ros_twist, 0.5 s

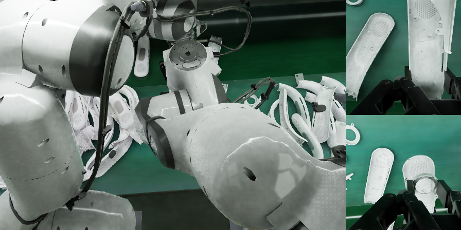R 345 2 159, 23 0 -97, 3 100 1, 40. L 453 10 106, -32 -3 -95, -11 99 1, 48. Camera -96 11 939, 47 3 -88, 2 -100 -2

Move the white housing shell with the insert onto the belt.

right_twist: {linear: {x: 0.004, y: -0.003, z: -0.034}, angular: {x: 0.00, y: 0.00, z: 0.00}}
right_gripper: {position: 0.000}
left_twist: {linear: {x: 0.000, y: 0.000, z: 0.000}, angular: {x: 0.00, y: 0.00, z: 0.00}}
left_gripper: {position: 0.008}
